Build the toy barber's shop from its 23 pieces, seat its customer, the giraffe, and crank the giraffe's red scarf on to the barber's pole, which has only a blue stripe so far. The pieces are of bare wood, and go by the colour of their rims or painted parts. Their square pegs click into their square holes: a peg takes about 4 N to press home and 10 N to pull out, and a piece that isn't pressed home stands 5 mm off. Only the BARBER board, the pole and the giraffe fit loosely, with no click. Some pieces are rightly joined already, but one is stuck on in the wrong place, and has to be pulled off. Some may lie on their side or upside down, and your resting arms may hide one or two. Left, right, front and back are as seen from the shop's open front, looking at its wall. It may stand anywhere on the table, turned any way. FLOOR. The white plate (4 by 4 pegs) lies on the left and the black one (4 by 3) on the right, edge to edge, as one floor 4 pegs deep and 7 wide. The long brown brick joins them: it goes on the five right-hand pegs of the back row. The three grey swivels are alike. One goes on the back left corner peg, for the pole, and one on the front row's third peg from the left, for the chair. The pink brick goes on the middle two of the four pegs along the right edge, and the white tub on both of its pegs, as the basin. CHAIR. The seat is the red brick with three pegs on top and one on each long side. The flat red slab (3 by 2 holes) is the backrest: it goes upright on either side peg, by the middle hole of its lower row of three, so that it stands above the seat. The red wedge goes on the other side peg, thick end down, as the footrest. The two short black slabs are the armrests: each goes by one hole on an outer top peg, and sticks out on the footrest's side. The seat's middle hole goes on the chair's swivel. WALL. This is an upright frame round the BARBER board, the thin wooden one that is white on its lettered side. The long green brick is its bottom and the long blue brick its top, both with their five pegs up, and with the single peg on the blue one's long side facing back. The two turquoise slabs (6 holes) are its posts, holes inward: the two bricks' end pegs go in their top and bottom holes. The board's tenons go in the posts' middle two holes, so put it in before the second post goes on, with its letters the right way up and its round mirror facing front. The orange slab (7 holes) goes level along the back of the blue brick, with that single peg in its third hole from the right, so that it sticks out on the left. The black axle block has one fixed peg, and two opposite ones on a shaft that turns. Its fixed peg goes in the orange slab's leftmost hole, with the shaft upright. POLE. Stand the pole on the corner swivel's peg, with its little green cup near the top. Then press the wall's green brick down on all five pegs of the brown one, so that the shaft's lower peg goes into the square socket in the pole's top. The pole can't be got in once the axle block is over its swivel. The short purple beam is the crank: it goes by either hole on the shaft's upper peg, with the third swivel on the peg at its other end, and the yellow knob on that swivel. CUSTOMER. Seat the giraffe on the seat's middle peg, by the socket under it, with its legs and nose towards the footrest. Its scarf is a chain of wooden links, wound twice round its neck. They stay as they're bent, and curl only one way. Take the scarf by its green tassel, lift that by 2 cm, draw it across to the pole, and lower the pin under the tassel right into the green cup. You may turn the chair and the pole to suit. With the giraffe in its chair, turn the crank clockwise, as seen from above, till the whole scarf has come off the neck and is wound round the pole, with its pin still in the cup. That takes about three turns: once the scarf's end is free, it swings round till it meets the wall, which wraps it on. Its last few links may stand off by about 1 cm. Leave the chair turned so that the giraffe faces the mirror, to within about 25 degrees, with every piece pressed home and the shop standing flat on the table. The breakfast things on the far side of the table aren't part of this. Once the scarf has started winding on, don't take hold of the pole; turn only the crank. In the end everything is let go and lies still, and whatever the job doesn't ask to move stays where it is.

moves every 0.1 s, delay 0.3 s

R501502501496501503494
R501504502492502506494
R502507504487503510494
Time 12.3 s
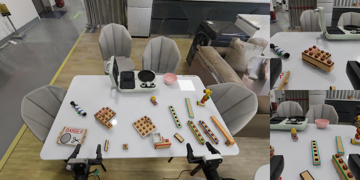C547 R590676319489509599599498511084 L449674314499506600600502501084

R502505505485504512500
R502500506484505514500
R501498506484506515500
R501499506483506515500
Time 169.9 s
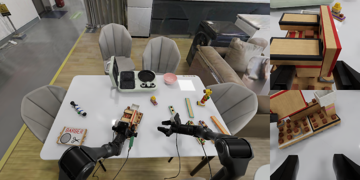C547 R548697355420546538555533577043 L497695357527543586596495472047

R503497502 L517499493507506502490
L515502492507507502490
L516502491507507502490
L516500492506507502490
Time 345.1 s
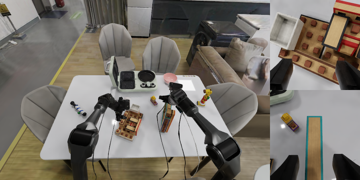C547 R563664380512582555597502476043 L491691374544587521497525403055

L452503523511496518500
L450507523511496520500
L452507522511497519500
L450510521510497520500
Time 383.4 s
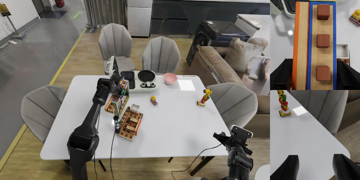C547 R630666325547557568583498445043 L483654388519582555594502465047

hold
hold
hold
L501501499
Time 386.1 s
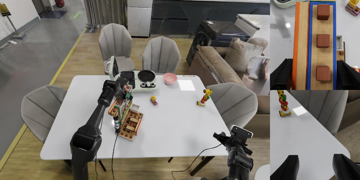C547 R630666325547557568583498445043 L488660384517587547593502463047

hold
L500502500
L500505500
L499507500500500501490
L502505499
L505501498
L503498499
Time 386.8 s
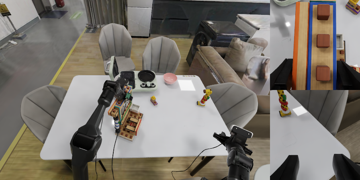C547 R630666325547557568583498445043 L488662383517587546593502463047

L504497499
L503497500
L502497500
L502496500
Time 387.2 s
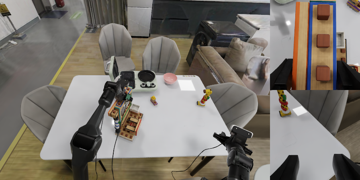C547 R630666325547557568583498445043 L488663383516588545593502463047

L502497500
L501497500
L501497500
L500497499
L500497499
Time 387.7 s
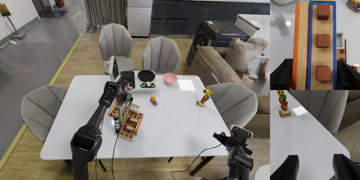C547 R630666325547557568583498445043 L489663383516588545593502463047

L500498500
hold
hold
hold
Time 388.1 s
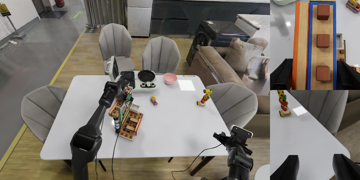C547 R630666325547557568583498445043 L489662383516587546593502463047

L500502501
L500505501
L500504501
L500503500
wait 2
L500501500
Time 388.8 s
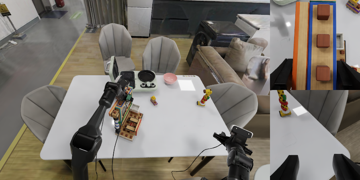C547 R630666325547557568583498445043 L489663383516587546593502463047

L500502499499500499490
hold
hold
hold
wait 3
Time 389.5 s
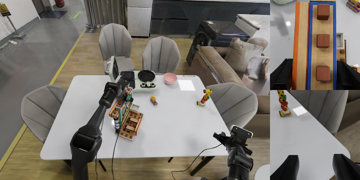C547 R630666325547557568583498445043 L489664383516587546593502463047

L501500500
L501501500
hold
L500503500
L500504499
L500506499
L500507499
L500505499
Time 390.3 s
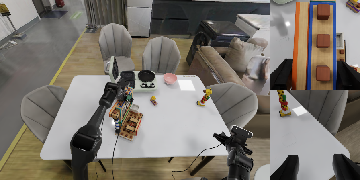C547 R630666325547557568583498445043 L489664383516587546593502463047

L500503499
L500503499
L500503499
L500502499
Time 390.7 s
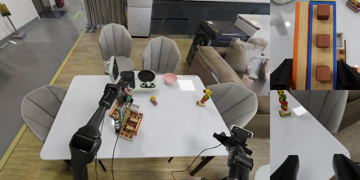C547 R630666325547557568583498445043 L489665383517587546593502463047

L500502499
L500502499
L500502500
L499502500
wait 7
L498503501499500499490
L497505502497500498490
L496505503497500498490
L496505503497500497490
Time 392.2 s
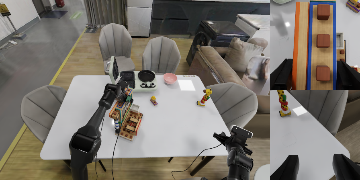C547 R630666325547557568583498445043 L489665383517587546593501463047

L497505502497500498532
L498505501498500499532
L500505500498500500521
L500507500
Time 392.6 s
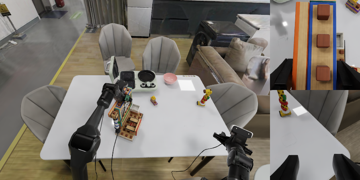C547 R630666325547557568583498445043 L488665384520587545593497463057

L500507500
L500507500
L500508500
L500507500
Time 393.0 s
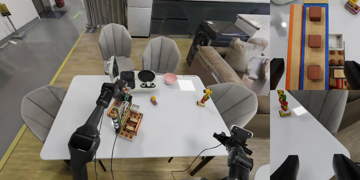C547 R630666325547557568583498445043 L488665384521587546593497463078

L500505500
L498497496
L496489493
L495482491
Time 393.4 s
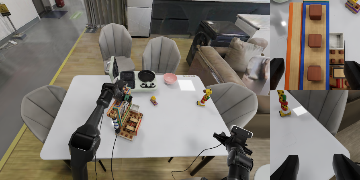C547 R630666325547557568583498445043 L488666384520587544593497463078

L494477489
L496480491
L498486495
L499491497
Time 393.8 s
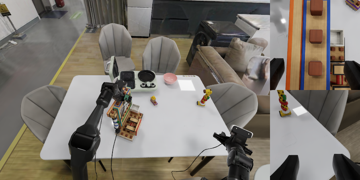C547 R630666325547557568583498445043 L487665382520588542593497463078

L499494498
L499494498
L499494498
L499495499
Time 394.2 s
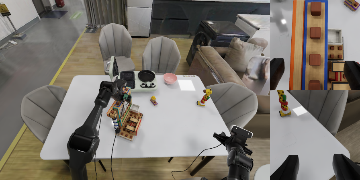C547 R630666325547557568583498445043 L486662381520588543593497463078

L500497499
L500499500
hold
hold
L496492496503500497500
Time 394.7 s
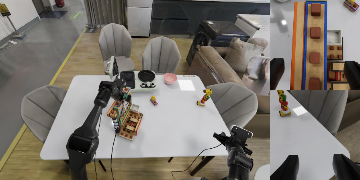C547 R630666325547557568583498445043 L486660381520588544593497463078

L492485492505499495500
L490481491508498493500
L491481493510498492500
L495490499508499494500
L498498503506499495500
L500503505504499497500
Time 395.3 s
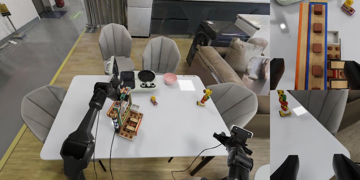C547 R630666325547557568583498445043 L483655377524584549593494465078

L501505505
L501504505
L501503505
L501503505
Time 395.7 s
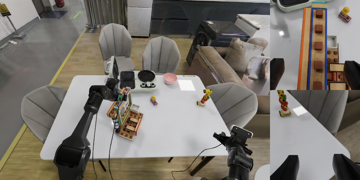C547 R630666325547557568583498445043 L482652376527579554593492465078

L501503504
L501504503
L501504502
L500503501
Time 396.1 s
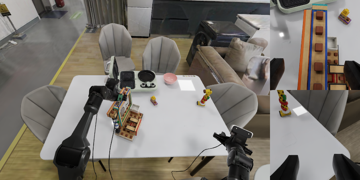C547 R630666325547557568583498445043 L482652377528578556593492465078

L500503501
L501502501
L500502501
hold
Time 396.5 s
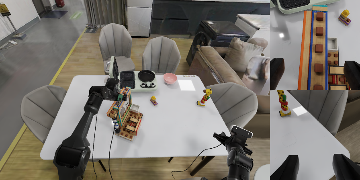C547 R630666325547557568583498445043 L482653377528578556593492465078

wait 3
L502506504
L505511509
L507517514
L508520514
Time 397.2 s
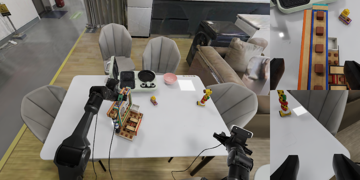C547 R630666325547557568583498445043 L482653377528578556593492465078

L508517512
L508513509
L508509507
L507507505
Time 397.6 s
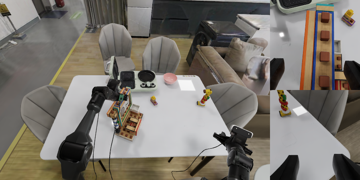C547 R630666325547557568583498445043 L483659382527579556594492467078

L507505504
L506504503
L506504503
L506504503
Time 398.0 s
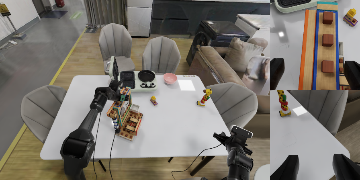C547 R630666325547557568583498445043 L484663385527579555594492467078

L506503502
L505500500
L504498499
L504497498501502500460
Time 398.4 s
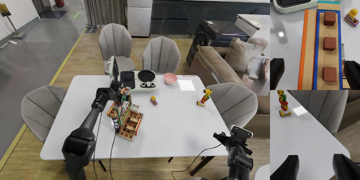C547 R630666325547557568583498445043 L485666387527579555594492467078

L504497498501501500460
L503496498501501500471
L500497499501500500487
L500497499501500500487
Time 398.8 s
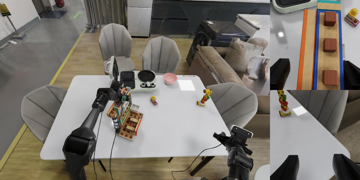C547 R630666325547557568583498445043 L486666387527579555594491466055

L500497499501500500487
L500497499
L500498499
L500498499
L500498499
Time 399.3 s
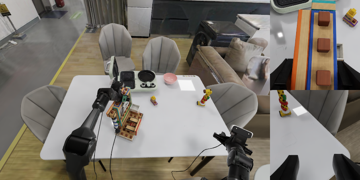C547 R630666325547557568583498445043 L486666387528579555593491466048

L499498499
hold
hold
hold
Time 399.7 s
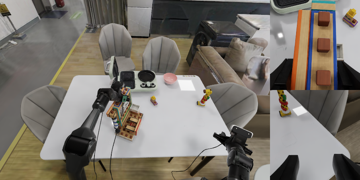C547 R630666325547557568583498445043 L487666387528579555593492465048

L500513494496501503490
L501527488492501506490
L502534485490501508490
L500546481486501510490
L500559476482501512490
L498566474479501513490
L496565475479501512490
L494564476478501511490
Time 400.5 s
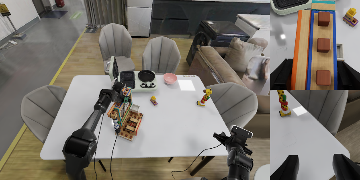C547 R630666325547557568583498445043 L488666386525578557594496465048

L491564473480501509490
L490564471481501508490
L490564472481501508490
L491564474479501508490
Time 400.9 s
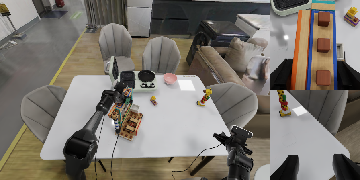C547 R630666325547557568583498445043 L489666385523578558594499465048

L494564482475501510490
L496564489471501512490
L496564488472501511490
L494564483474500510490
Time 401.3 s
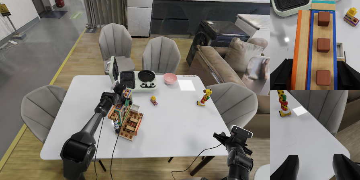C547 R630666325547557568583498445043 L489666384523576560594500465048

L492564477478501509490
L490564474481501508490
L493547482487500506490
L496531490492500504490
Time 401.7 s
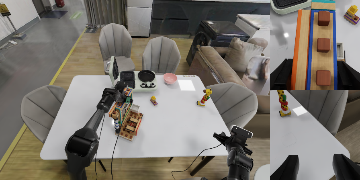C547 R630666325547557568583498445043 L490666386522580556594499465048

L499516498496500502490
L502503503500500500490
L501506503
L501508502
